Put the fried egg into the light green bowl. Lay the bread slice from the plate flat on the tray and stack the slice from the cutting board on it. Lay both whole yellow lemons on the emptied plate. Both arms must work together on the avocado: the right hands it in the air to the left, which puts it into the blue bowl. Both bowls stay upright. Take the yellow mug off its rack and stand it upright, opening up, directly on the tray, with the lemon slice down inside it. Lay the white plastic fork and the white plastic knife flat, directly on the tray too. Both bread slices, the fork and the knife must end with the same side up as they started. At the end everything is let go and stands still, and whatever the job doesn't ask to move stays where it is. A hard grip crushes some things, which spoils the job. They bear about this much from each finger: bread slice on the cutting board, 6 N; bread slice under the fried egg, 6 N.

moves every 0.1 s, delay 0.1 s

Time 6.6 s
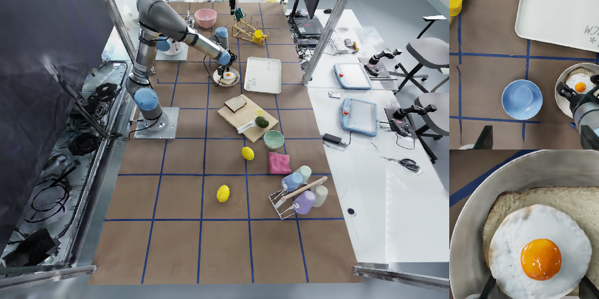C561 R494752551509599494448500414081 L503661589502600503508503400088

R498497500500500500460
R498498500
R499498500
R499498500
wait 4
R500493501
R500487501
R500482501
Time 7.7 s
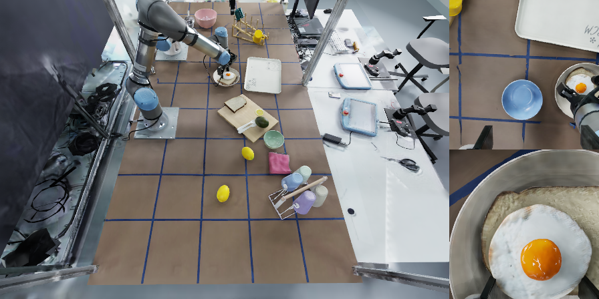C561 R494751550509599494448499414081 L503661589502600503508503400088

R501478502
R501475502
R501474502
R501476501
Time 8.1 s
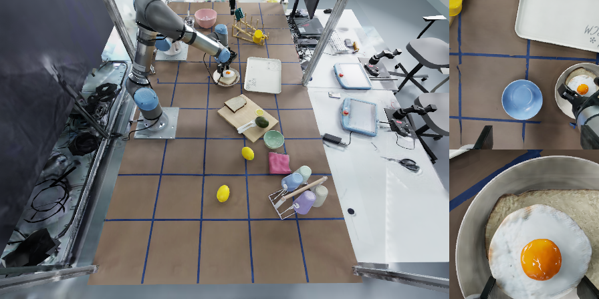C561 R494747550509599494448499414081 L503661589502600503508503400088

R501482501
R501488501
R501493501
R501496501
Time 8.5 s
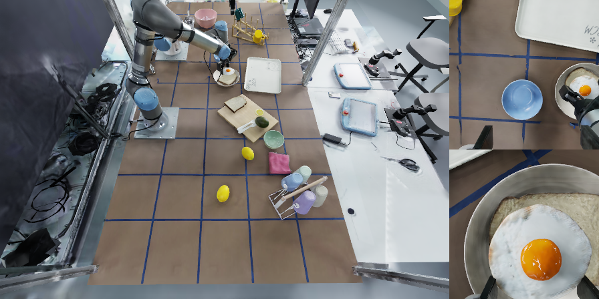C561 R494742550509599494448499414081 L503661589502600503508503400088

R501498501
hold
hold
hold
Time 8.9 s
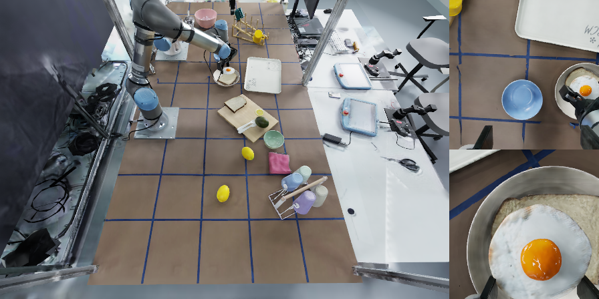C561 R494741551509599494448500414081 L503661589502600503508503400088

hold
R504501498
R518500491499499502490
R539499478498498505490
R563498461496497509490
R587496440495496513490
R606494417495495516490
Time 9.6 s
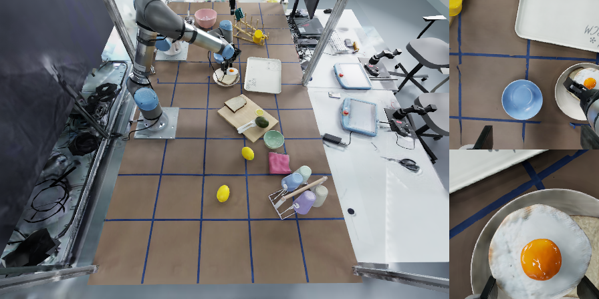C561 R502740547506600493450497414081 L503661589502600503508503400088

R586495429496496514490
R594493409497496516490
R598491388499496518490
R578492405500497515490
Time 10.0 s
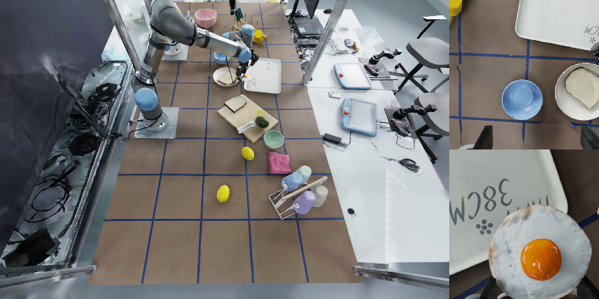C561 R526739529494599489454488412081 L503661589502600503508503400088

R582490381502496518490
R558492408502497514490
R561489382505496516490
R544492408504497513490
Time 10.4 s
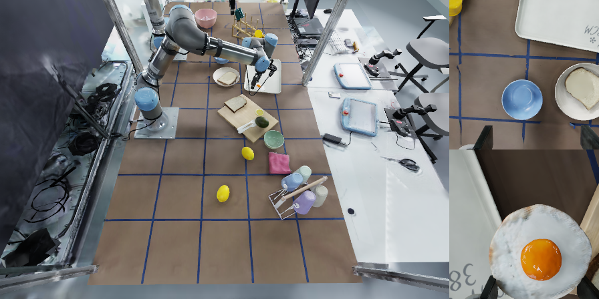C561 R545736504481598489458482411081 L503661589502600503508503400088

R547488379507497515490
R533491406506498512490
R534488378509498514490
R528485356512497516490
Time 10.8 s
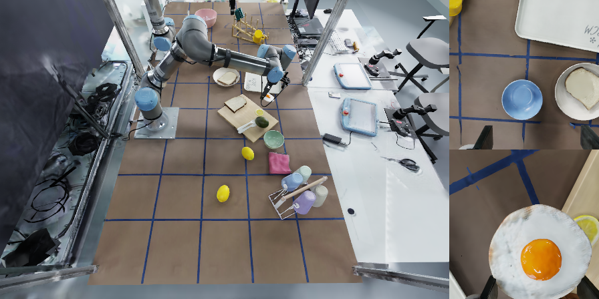C561 R557733479471595493463482409081 L503661589502600503508503400088

R520488380510498513490
R512485365513498513490
R503484363515499513490
R499487391512499510490
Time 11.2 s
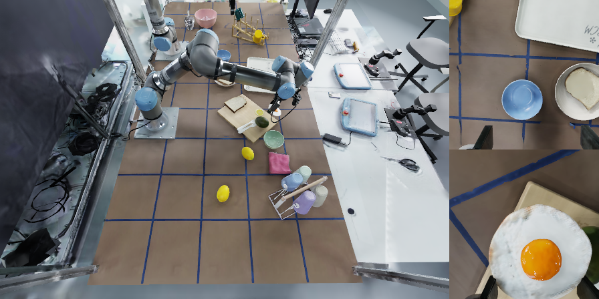C561 R563730452461592499466485407081 L503661589502600503508503400088

R492487390514499509490
R487487398514500508490
R484489408513500507490
R485491426511500505490
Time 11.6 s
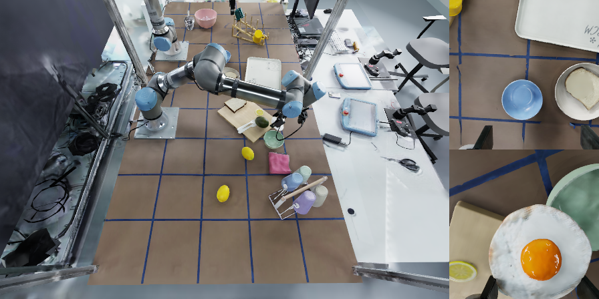C561 R563726422453588510468494405081 L503661589502600503508503400088

R488495450507500503490
R492497470504500502490
R495500484
R497501492
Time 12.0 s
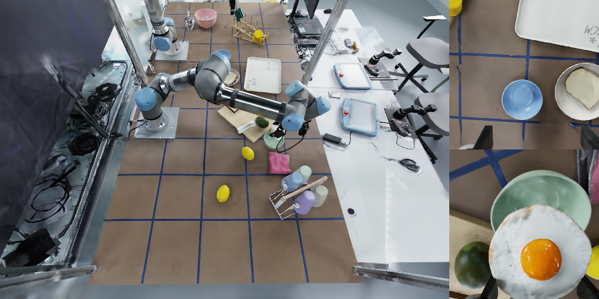C561 R560724408450585516468499405081 L503661589502600503508503400088

R498502496
R499502498
R499502498
R499502498
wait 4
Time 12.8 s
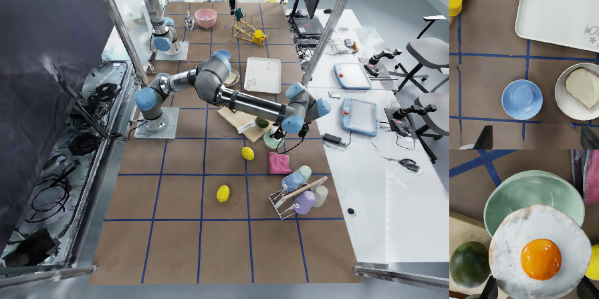C561 R560724406450585517468500405081 L503661589502600503508503400088

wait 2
R500505501
R500511501
R500515501
R500518501
R500519501
R500518501
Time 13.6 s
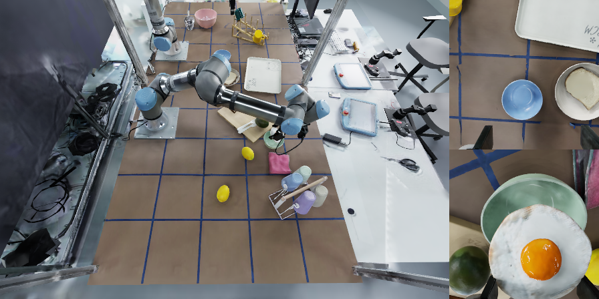C561 R560727406450585517468500405081 L503661589502600503508503400088

R500517501
R500514501
R500512501
R500511501
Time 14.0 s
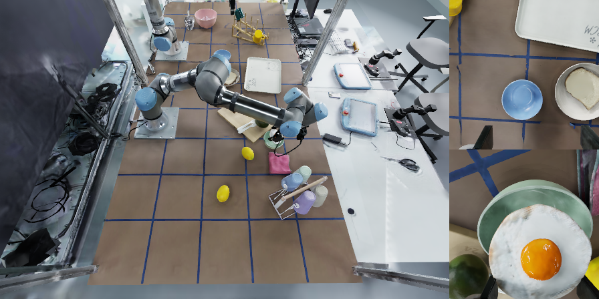C561 R560731406450585517468500405081 L503661589502600503508503400088

R500511501
R500510501
R500510501
R500509501
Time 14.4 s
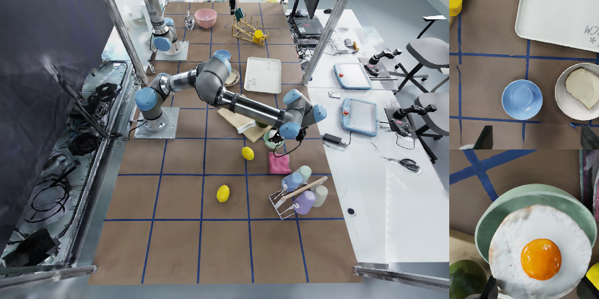C561 R560733406450585517468500405081 L503661589502600503508503400088

R500508501
R500508501
R500507501
R500506501
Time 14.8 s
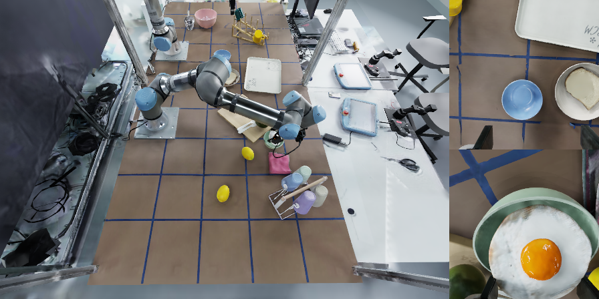C561 R560735406450585517468500405081 L503661589502600503508503400088

R500505501
R500505501
R500505501
R500505501
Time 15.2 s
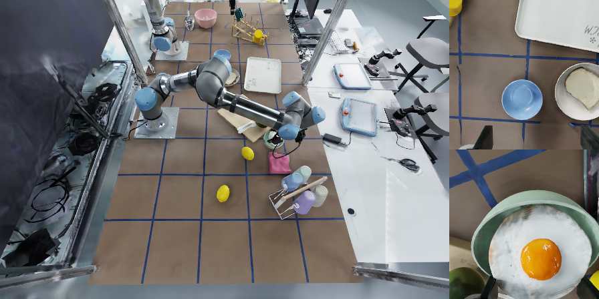C561 R560736406450585517468500405081 L503661589502600503508503400088

R500505501
R500505501
R500505501
R500505501
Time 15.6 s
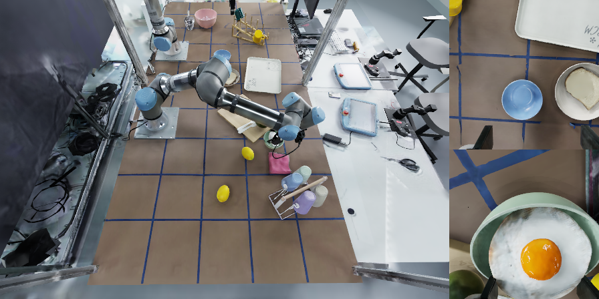C561 R560737406450585517468500405081 L503661589502600503508503400088

R500505501
R500504501
R500504501
R500503501
